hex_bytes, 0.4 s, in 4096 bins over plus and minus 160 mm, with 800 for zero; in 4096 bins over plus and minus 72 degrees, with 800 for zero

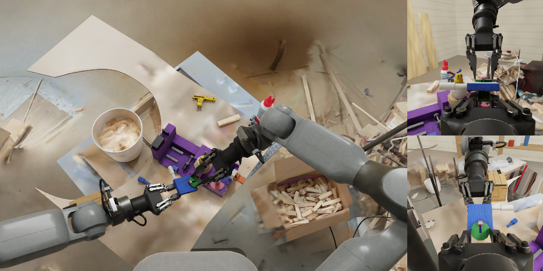R -14 952 316, -73 59 -35, -42 1 91, 35. L -52 974 298, 86 26 43, 45 0 -89, 22. Camera 1113, 1 90 44, 100 -1 0

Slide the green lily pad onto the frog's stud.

8137FF80C800800800FFF7FE805800800800800FFF
